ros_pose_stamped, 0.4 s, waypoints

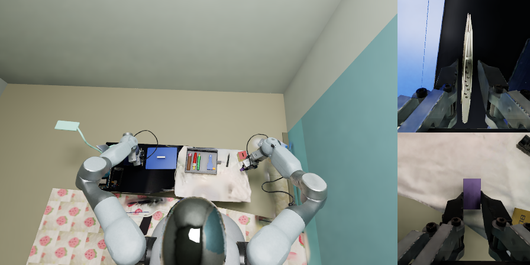R 443 -281 53, -20 36 -91, 87 49 0, 17. L 492 427 7, 1 0 -100, -24 97 0, 20. Camera 73 -12 1376, 43 3 -90, 5 -100 -1
right_pose: {position: {x: 0.4429, y: -0.2808, z: 0.0527}, orientation: {x: -0.496, y: -0.843, z: -0.104, w: 0.181}}
right_gripper: {position: 0.0171}
left_pose: {position: {x: 0.4922, y: 0.4265, z: 0.0066}, orientation: {x: -0.122, y: 0.992, z: 0.001, w: 0.003}}
left_gripper: {position: 0.0196}

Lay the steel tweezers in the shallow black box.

right_pose: {position: {x: 0.4429, y: -0.2808, z: 0.0527}, orientation: {x: -0.497, y: -0.843, z: -0.105, w: 0.180}}
right_gripper: {position: 0.0000}
left_pose: {position: {x: 0.4902, y: 0.4264, z: 0.0026}, orientation: {x: -0.120, y: 0.993, z: 0.003, w: 0.000}}
left_gripper: {position: 0.0000}
